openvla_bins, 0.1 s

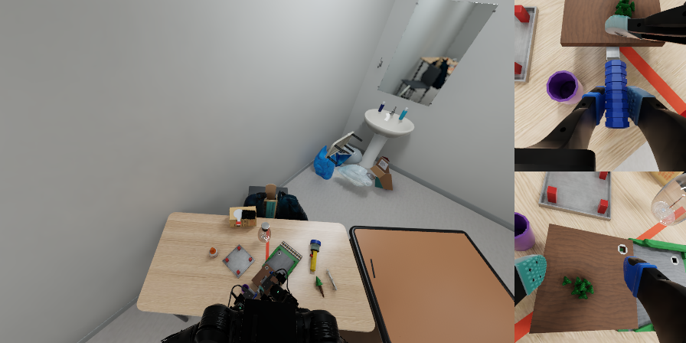R 44 546 996, -46 -4 89, 65 -69 31, 75. L -29 617 958, 44 16 88, 73 50 -46, 20. Camera 1195, 2 -70 -72

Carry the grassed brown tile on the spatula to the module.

129 130 132 128 128 128 254 129 128 132 129 127 127 0
